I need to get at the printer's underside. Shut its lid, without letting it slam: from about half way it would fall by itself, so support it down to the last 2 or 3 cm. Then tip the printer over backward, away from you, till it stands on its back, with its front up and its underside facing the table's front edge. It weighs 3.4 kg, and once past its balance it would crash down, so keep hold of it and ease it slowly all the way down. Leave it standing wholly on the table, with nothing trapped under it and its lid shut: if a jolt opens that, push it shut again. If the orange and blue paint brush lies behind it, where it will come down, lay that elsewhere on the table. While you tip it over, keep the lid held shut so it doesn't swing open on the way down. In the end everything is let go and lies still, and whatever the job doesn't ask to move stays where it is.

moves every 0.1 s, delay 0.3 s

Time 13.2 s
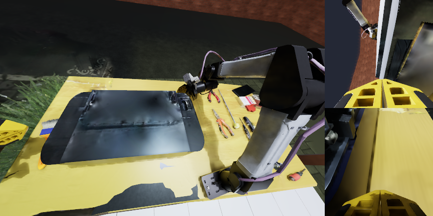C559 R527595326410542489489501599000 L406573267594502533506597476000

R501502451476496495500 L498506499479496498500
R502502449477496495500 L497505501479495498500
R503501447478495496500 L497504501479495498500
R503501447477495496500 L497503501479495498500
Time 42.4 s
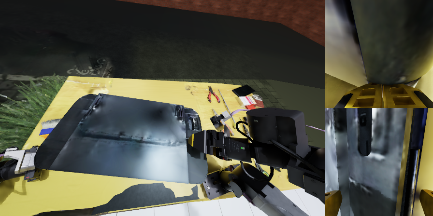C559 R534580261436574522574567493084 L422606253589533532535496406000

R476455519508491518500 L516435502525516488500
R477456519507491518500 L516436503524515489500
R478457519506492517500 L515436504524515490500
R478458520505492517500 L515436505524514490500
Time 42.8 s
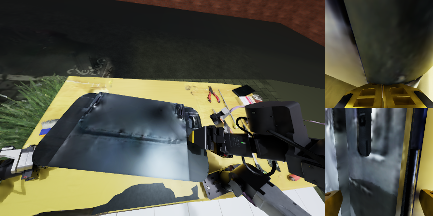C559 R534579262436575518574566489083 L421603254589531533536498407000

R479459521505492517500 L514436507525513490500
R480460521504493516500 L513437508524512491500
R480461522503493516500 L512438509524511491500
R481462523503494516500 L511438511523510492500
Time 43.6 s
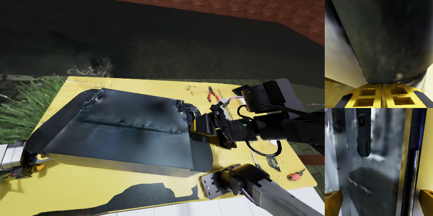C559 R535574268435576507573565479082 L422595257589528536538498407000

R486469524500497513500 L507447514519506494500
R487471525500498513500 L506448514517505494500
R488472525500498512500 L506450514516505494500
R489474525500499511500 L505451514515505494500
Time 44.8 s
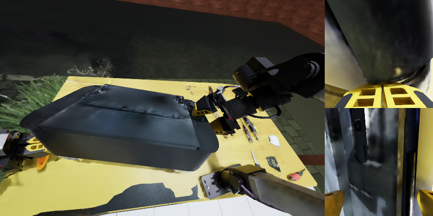C559 R536568277436576490573556461079 L422585261591523536538492408000

R496483517504502505500 L503467510510503496500
R496485509501501505500 L504467510511503497500
R498487501498501505500 L507465508514505497500
R500500500500500500500 L500500500500500500500
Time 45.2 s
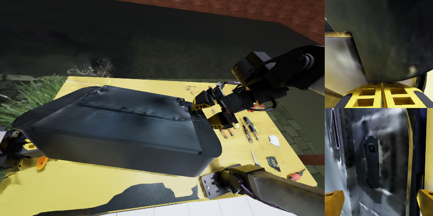C559 R536568282437577493573556460078 L421584262591523535539488409000

R500500500 L500500500500500500500
L498504499
R500496497 L498504498
R499495495497500502500 L498504499
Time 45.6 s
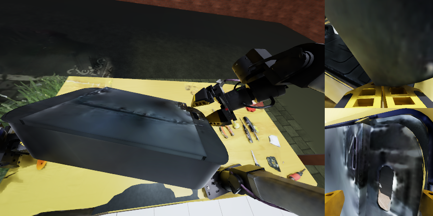C559 R536568285437578496573556461078 L422581264592519535537493407000

R499495494497500502500 L498504499
R499495494497499502500 L498504498
R499495493497499502500 L498504499
R499495494497499502500 L498504498
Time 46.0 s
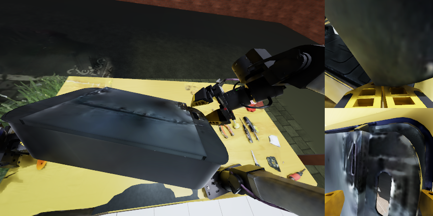C559 R536569285438578497573556461078 L422581264592519535537493407000

R499495495498499502500 L499504498
R498495497 L499504498
R498495499 L499504498
R498495501 L499504499
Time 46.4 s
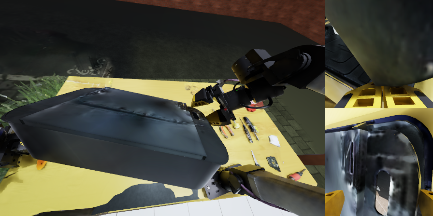C559 R536569285438579496573555460078 L422581264592519535537493407000

R499496502 L499504499
R499498501 L499503499
L499504499
L499503499
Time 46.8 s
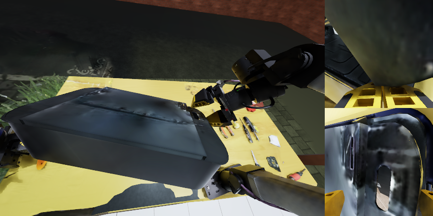C559 R536568284437578495572556460078 L422581264592519535537493407000

L499503499
R502500501500500500514 L498503498
R503500500500500500509 L498504498498500500500
R506500499 L497504497499501500500
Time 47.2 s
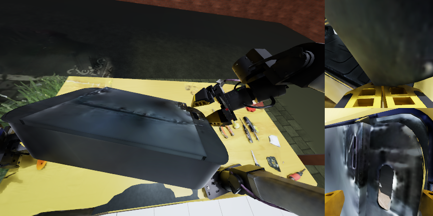C559 R536567284437577495572557460078 L422581264592519535537493407000

R509500499 L496503496500503500500
R514500497 L496503494501504500500
R517500496 L496504493500505500500
R522500494 L496506494500504500500
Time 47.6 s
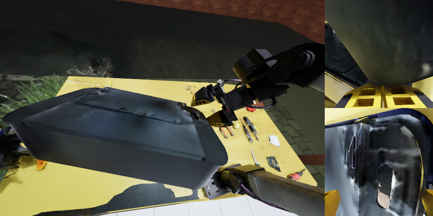C559 R537567284437577495572557461088 L422581263592519535537493407000

R526500493 L496508494499504500500
R529500491 L497511496498504501500
R530501490 L498514497497504501500
R526502487500496500500 L498516498496504502500
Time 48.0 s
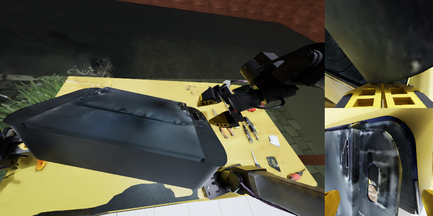C559 R543567284437577497571557459088 L422581262593519532534495406000

R523502485501496500500 L498516499496504502500
R514503480504496499500 L498517500496503503500
R507505475506496498500 L499518500496502503500
R501506470507496498500 L499519500495502503500
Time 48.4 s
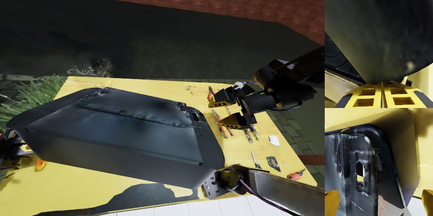C559 R552567283436576499570559459088 L421584261593520530531497405000

R499506471508496498500 L499518501496501503500
R499507474508497499500 L499517502497501503500
R498508475508498499500 L499516503498500503500
R498507475509498500500 L499517503497500504500
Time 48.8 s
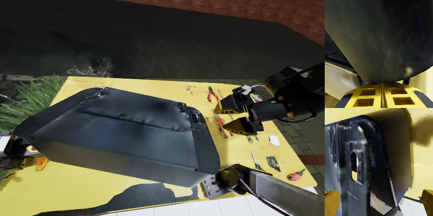C559 R554567277436576504571562467088 L421588261593523528529495405000

R497507476510498500500 L499517503498500504500
R497506477510499501500 L499517504498500504500
R495506477509498501500 L500518503497500504500
R495506476508498501500 L500518503497500505500
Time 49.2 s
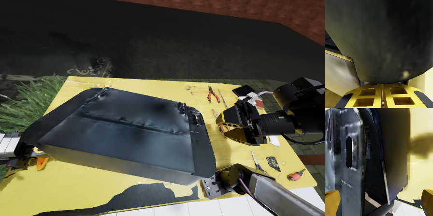C559 R554568270437577512573564475088 L421592260593526527529495405000

R494506476508498502500 L500517503497500505500
R492507479506498502500 L501518502497500504500
R488507482505497502500 L501519502497500504500
R483507488502497502500 L501518501497501504500
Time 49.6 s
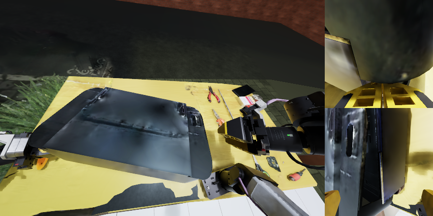C559 R554569264438575522574565484088 L420596261591530527530496405000

R480508494499498503500 L501516502498501504500
R480508499498501503500 L501513502498501503500
R482508505497504503500 L501513502497501502500
R484508508497506502500 L501512502497501502500
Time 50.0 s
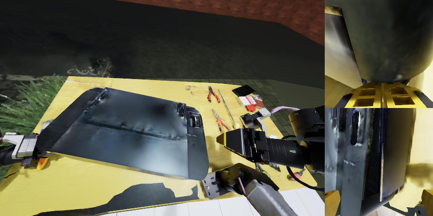C559 R551570259438574526575566492088 L420601261590534527530496405000

R487508510497507501500 L501511501497501501500
R492508511498509499500 L501509501
R494508512498509499500 L501508500
R495508512499508499500 L502507501
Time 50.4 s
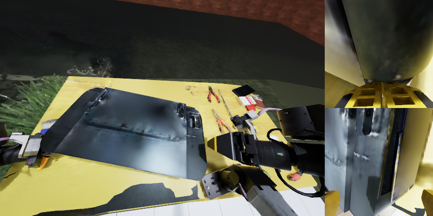C559 R544571257434572522573568495088 L420603262589536527530496405000

R495509511499507499500 L502507501498501501500
R496508510500506498500 L502507501
R496507510501506498500 L501508501
R496506510501506498500 L501509501497501501500
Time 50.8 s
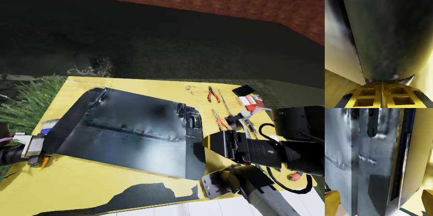C559 R541572258434572522572569492088 L420605262589537527531496405000

R498506509501506498500 L501509501497501501500
R501506509501506499500 L500508500496500501500
R502505509502505499500 L500508499496500501500
R502505508502504499500 L500508498496500500500
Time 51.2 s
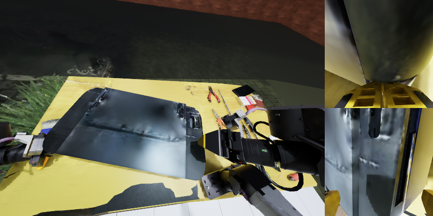C559 R539573258435572522573568491088 L420605262589537527530497405000

R502505507502504499500 L500508498496500500500
R503505507502504498500 L500507498496500500500
R502504506501503499500 L500504499
R501502504
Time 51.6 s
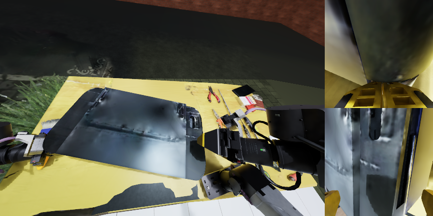C559 R538573259435572523572568490088 L420606262589537527530497405000

R500501502 L500502499
L500502498
hold
hold
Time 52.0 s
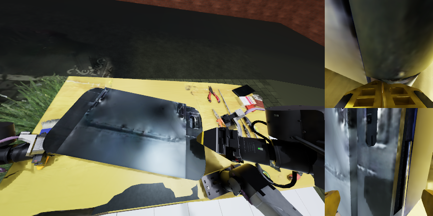C559 R539574261436573526573568489088 L420607262589538526530496405000

hold
R499502500
R499504501500500499500
R497507502
R496509503501500499500
R495510504502500499500
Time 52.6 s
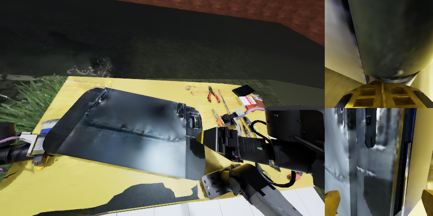C559 R539575261436573526573568488088 L420607262589538526530495405000

R495508505503501499500
R496505505503501499500
R497503505503501500500
R498502504 L501500500
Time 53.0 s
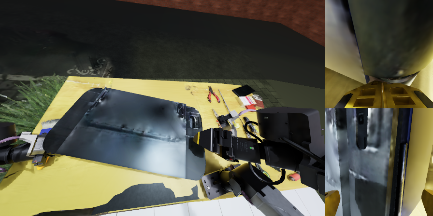C559 R538578261438574525574566488088 L420607262589538526530495405000

R498502503 L501499500
R497502502 L501499501
R497502501 L501499501501501500500
R496502500 L501499502
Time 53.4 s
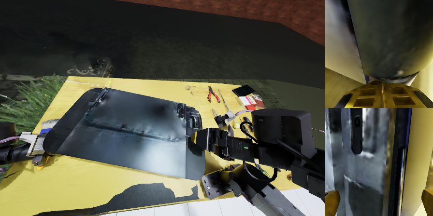C559 R537581262438574527574566488088 L421607262589538525529495405000

R497502500 L501499502
R497502500 L501499503
R497502500 L501498503
R496502500 L502498503
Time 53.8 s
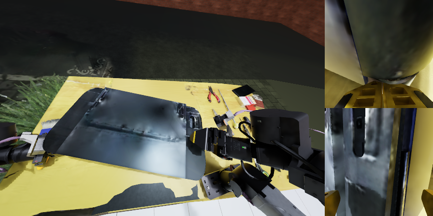C559 R536581263438573528574567490088 L421607262589538525529494405000

R496502500 L502498503502501499500
R497502500 L501498503
R497502500 L502497503
R497502500 L502496503502501498500
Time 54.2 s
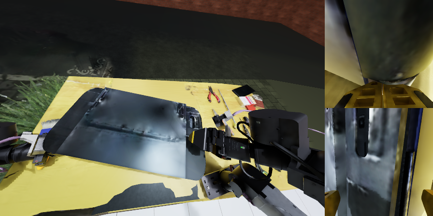C559 R535581263437573528574567490088 L421607262589538525529495404000

R497502500 L502496504502501498500
R497502501 L502495504502501497500
R498503501 L502494504503501497500
R498503501499500499491 L502494504503501497500
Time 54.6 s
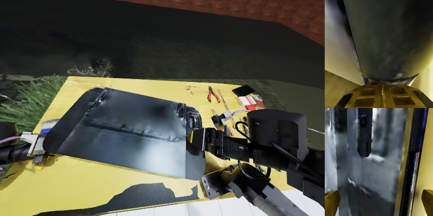C559 R534581263437573528573567490088 L421607262589538525529495404000

R498503500500500499491 L502493504503501497500
R498503500500500499491 L502492504503501498500
R498503500 L502492504504501498500
R497499502501499501490 L503490502505502497500
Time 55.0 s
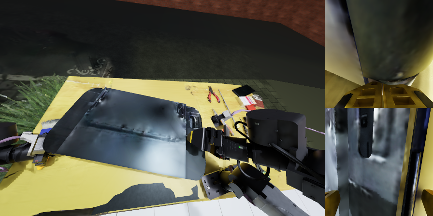C559 R534581263438573528574567490088 L421607262590536525529493404000

R496494503502498502490 L504487501506503495500
R494491504503498503490 L506483501508505494500
R492489505504498504490 L507480501509506494500
R492489505504497505494 L507480501509506494500
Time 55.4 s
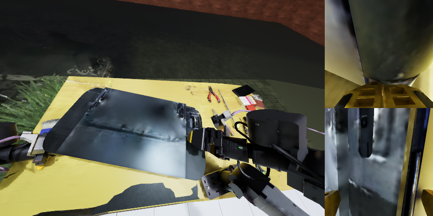C559 R534581263438573529574567490087 L421607262590536525529493405000

R492490505504498504494 L507480501509506494500
R492490505504497504494 L507480501509506494500
R492490505504497504504 L507480501509506494500
R492489505504497504500 L507480501509506494500
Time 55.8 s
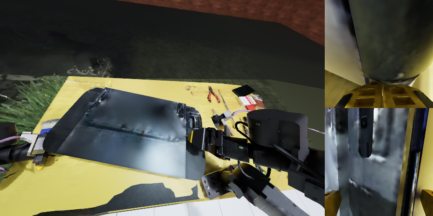C559 R534580263438573529574567489085 L421607262590536525529493405000

R492489505504497504500 L507481501509506494500
R492490505504497504500 L507482501508506494500
R492490505504497504500 L507483500508506495500
R492489505504497504500 L506483500507506495500
R492490505504497504500 L506484500507506495500
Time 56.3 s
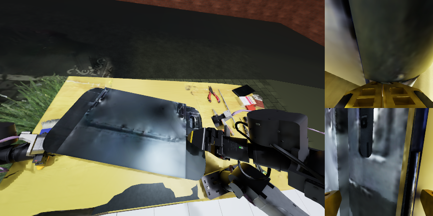C559 R534580263438573529574567489085 L421606262590535525529494404000

R492490505504497504500 L507484500507506495500
R492489505504497504500 L507484500507505495500
R492489505504497504500 L506484500507505495500
R492490505504497504500 L506484500507505495500
R492490505504497504500 L506485500506505495500
R492489505504497504500 L506486500506505496500
R492490505504497504500 L506486500506505496500
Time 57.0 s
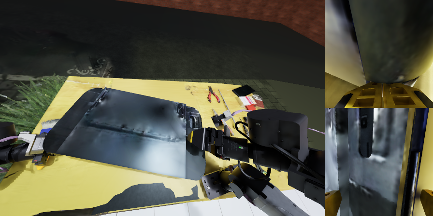C559 R534580263438573529574567489085 L421606262591534525529495404000

R492489505504497504500 L506486500506505496500
R492490505504497504500 L506486500506505496500
R492489505504497504500 L506486500506505496500
R492490505504497504500 L506486500506505496500
R492490505504497504500 L506486500506505496500
R492489505504497504500 L506486500506505496500
R492489505504497504500 L506486500506505496500
R490486507506497506490 L508481498507507494500
R489482509507496507490 L510477497509508493500
R487479511509496508490 L512473497510510492500
R485476512510495509504 L513470496512511491500
R482473513512495510500 L514466495513513490500
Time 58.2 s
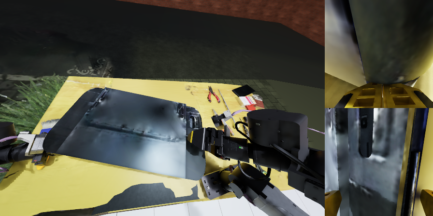C559 R534580263438573529574567489085 L421606263591534525528495404000

R481469515513494512500 L516463494515514489500
R479466516514494513500 L517459493516516488500
R477462517516493514500 L518455492517517487500
R476459518517493515500 L519452491519518486500
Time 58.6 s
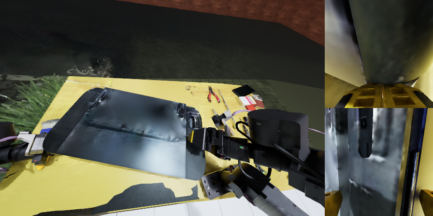C559 R534580263438573529574567489083 L421606263591534525528495404000

R474456520518493516500 L520449490520520485500
R474453521518492517500 L521446490521521484500
R473451522518492518500 L521443489522521484500
R473449524517491518500 L521440490522521484500
R473448525516491518500 L521438490522521484500
R474446528515492518500 L521435491522521484500
R474445529515492518500 L520431492523520484500
R475444531514492518500 L520429494523520484500
R475444532512492519500 L520428494522519484500
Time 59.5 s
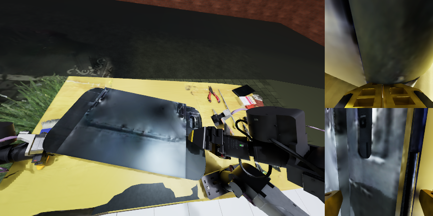C559 R534580263438574525574567488082 L421605263591533525528496404000

R476445533511492519500 L519428496522519485500
R476445534510492519500 L519428497522518486500
R476446535509492519500 L518428499523517487500
R476447536509491520500 L518427501522517487500
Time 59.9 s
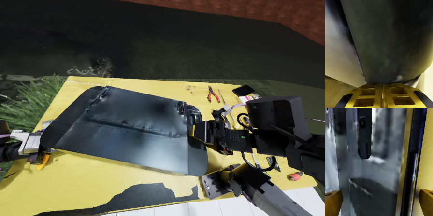C559 R535577266437575520573566482082 L421601263591531526528496404000

R477449537507492520500 L518428502522516488500
R477450537506492520500 L517428504522515488500
R478452538505493520500 L517428505522514489500
R479455538505494520500 L516429507522514490500
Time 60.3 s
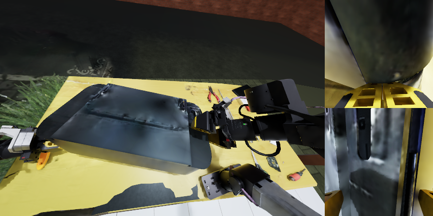C559 R536573270436576511572564473081 L422594265592527527529496404000

R480457539505495520500 L516429509523513491500
R480460540505495519500 L516429511524512492500
R480462540506497518500 L515430512523510492500
R481464540507499516500 L515432513523509493500
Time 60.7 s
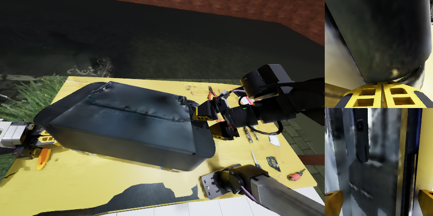C559 R537570275435576502571561464080 L422589268594524526528494404000

R481466540508500515500 L514434515523508493500
R481467542508501514500 L514434517523506494500
R482470542507502513500 L514436519522505495500
R483473541506502512500 L513440520520504495500
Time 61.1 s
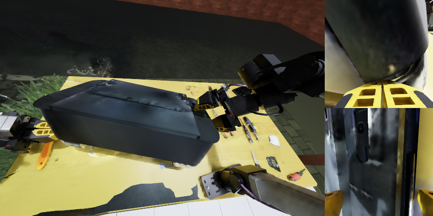C559 R538567281435576497569557455080 L423582271595519525527493404000

R483476539505502511500 L512445520518503496500
R484479537503502510500 L512450521516502497500
R485482535503502508500 L512455521514502498500
R485485533502502507500 L511460522512501499500
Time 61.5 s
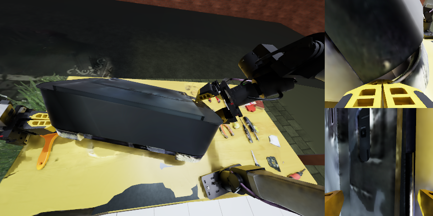C559 R539564289436577496567552447080 L424574277596514525526494404000

R486488530501502506506 L511467522509500499500
R486490526500501505500 L511473521506500500500
R485491520501500507500 L510480517505499500500
R485493517501500506500 L509484516503498501500
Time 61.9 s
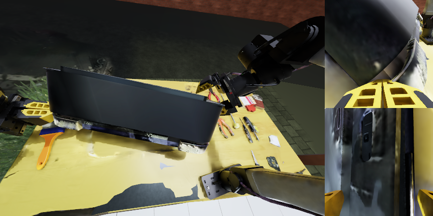C559 R540563296439579497565547440079 L425567282596511524525498403000

R485494515500500506500 L509488515502498501500
R485494515500500506500 L509489516
R486495515499500505500 L509490516502498501500
R486496514499500505500 L508493516500497501500
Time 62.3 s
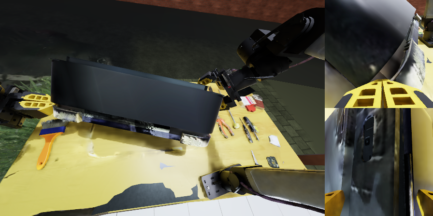C559 R541562299441581497564544438078 L425564284597511524524498403000

R485496511499499505500 L508495514500497501500
R485497510499499505500 L508497513499497501500
R485497509499499505500 L507498512499497501500
R485497508499499505500 L507499511499497502500
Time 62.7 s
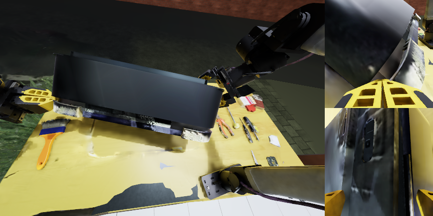C559 R542562302443582497564542435077 L425562287597510523524499403000

R485497506500498506500 L507500510499496502500
R485497505500498506500 L507501509499496502500
R485497505500497506500 L507501508499496502500
R485497505500497506500 L507501508499496502500
